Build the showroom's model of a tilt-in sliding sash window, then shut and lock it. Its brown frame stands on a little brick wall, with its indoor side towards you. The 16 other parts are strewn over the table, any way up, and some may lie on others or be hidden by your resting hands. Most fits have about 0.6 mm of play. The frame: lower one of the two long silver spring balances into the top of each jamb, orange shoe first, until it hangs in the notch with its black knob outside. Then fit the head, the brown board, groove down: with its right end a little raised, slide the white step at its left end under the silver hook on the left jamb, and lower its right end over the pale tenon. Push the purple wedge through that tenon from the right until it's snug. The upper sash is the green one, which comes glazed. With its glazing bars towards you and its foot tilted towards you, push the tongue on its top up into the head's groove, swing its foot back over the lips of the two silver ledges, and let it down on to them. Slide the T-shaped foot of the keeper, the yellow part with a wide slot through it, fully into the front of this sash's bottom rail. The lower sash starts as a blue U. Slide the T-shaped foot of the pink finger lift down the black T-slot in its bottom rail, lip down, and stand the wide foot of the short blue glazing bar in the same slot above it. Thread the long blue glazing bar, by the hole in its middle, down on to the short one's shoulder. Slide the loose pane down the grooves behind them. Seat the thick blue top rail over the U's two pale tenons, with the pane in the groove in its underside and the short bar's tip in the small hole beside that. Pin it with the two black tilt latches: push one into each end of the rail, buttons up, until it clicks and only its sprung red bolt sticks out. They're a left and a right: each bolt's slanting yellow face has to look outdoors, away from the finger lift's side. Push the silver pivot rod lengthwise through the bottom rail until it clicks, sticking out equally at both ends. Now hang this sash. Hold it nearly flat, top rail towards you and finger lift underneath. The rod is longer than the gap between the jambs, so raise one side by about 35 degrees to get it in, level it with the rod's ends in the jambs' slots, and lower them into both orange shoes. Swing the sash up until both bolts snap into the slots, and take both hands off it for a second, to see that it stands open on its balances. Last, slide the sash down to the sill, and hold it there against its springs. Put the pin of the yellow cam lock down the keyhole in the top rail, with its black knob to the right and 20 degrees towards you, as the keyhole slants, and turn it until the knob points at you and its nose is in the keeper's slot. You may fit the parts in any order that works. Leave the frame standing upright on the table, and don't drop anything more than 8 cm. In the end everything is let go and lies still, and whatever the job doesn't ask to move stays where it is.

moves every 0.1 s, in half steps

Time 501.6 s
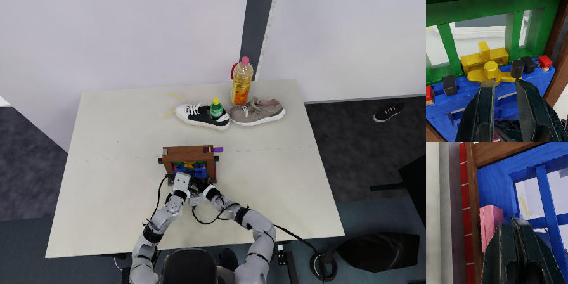C562 R480742334427520565508408538000e544710277 L484721334528528592595503470016e446724262

R501508496 L517484494
R501508496 L515484495
R501508498 L512484498
R501510498 L509486499
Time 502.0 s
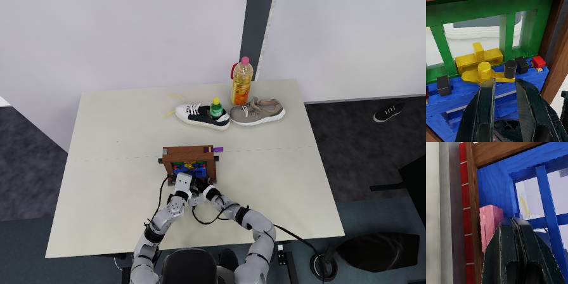C562 R480742334427520565508408538000e544710277 L485721333528528592595503470016e447724262

R501508498 L509486499
R501508496 L509486499
R501508496 L507488499
R501508498 L504490500
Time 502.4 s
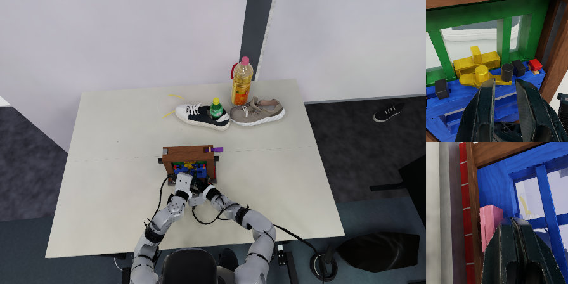C562 R480742334427520565508408538000e544710277 L486720333529527592595502470016e447724262

R501508498 L504492500
R503508499 L502496501
R503510497
R501510496
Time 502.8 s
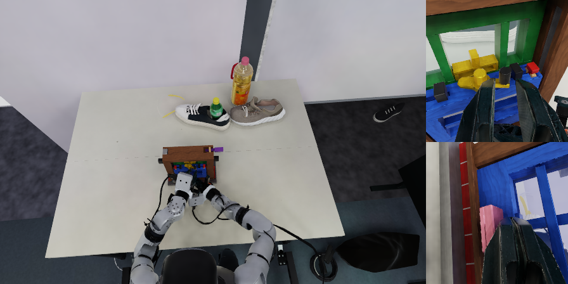C562 R480742334427520565508408538000e544710277 L486719333529526592595502469016e447724263

R501508498
R503508499
R503508499 L503502508
R501508498 L506504517
R501508496 L504506517
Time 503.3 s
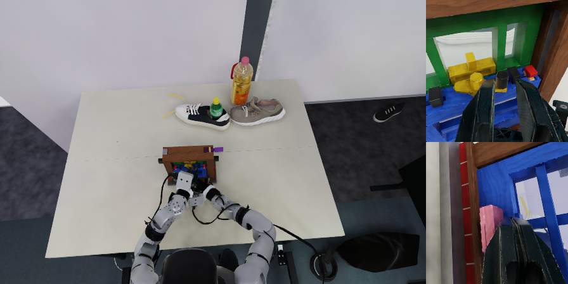C562 R480742334427520565508408538000e544710277 L487719334530526592595501469016e448723263

R503508499 L498506514
R501508496 L499504513
R501508498 L500502511
R501508498 L498502506
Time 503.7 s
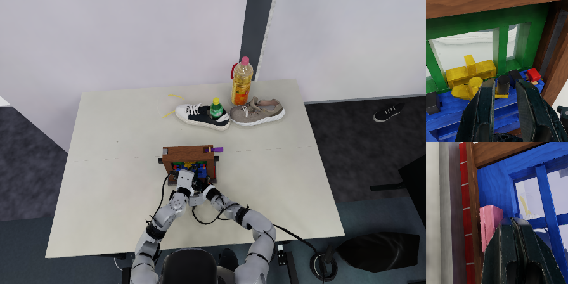C562 R480742334427520565508408538000e544710277 L488720336530526592595501469016e448723264

R503510497 L497502503501498503484
R503510497 L497500501501500503484
R501508498 L497500501501500503491
R503508499 L497500501500500500491
